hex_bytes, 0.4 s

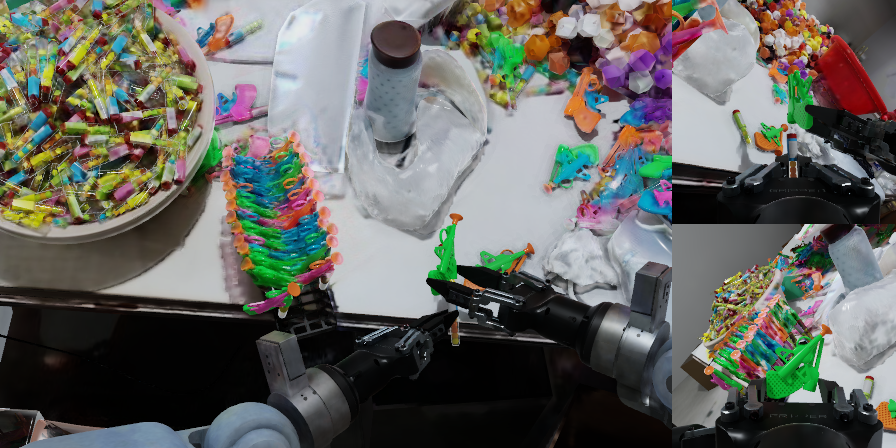R 127 989 441, -80 32 50, 58 59 56, 57. L 131 1027 409, 73 30 61, 60 -71 -37, 10. Camera 1093, 0 89 46, 100 0 0

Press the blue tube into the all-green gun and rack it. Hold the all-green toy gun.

800800800800800800D93834800814800800800FFF
